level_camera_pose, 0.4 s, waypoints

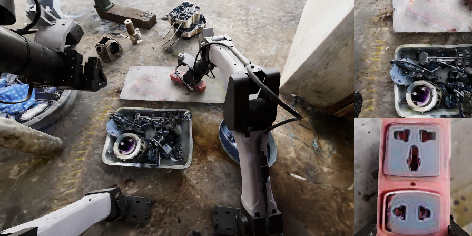R 28 520 473, -45 87 22, 53 6 84, 47. L -232 252 239, 3 89 46, 99 1 -10, 94. Camera 557, -4 88 47, 100 5 0
R507630368455587522553506584047 L442563310503589546599501490094

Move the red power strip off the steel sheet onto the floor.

R507612370454582533554496584003
